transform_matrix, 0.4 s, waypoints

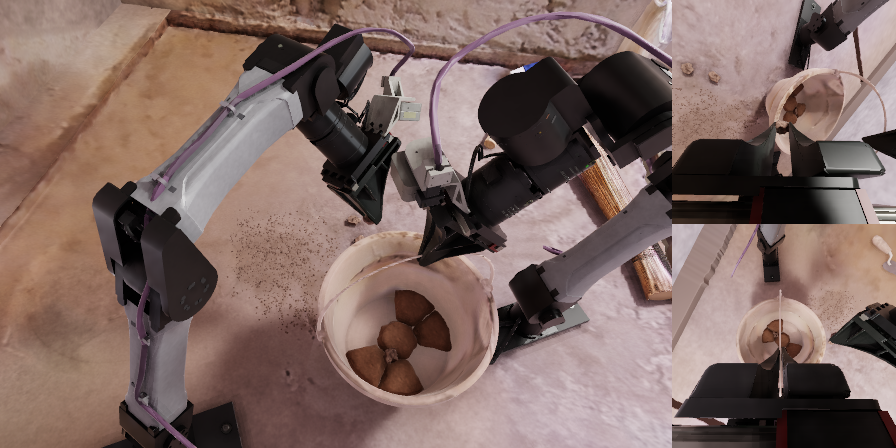R 23 -72 321, 7 74 -67, 100 -8 2, 2. L 155 -66 251, -30 -55 -78, -84 -23 48, 20. Camera -210 120 771, 56 -20 -81, -34 -94 0
right matrix: 0.034 0.997 0.073 0.023 0.672 -0.077 0.736 -0.072 0.739 0.024 -0.673 0.321; gripper: 0.002
left matrix: 0.444 -0.844 -0.300 0.155 -0.806 -0.230 -0.546 -0.066 0.392 0.484 -0.782 0.251; gripper: 0.020

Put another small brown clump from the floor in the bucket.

right matrix: 0.034 0.997 0.073 0.023 0.673 -0.077 0.736 -0.072 0.739 0.025 -0.673 0.321; gripper: 0.000
left matrix: 0.475 -0.789 -0.391 0.086 -0.816 -0.228 -0.531 -0.073 0.330 0.571 -0.752 0.227; gripper: 0.000
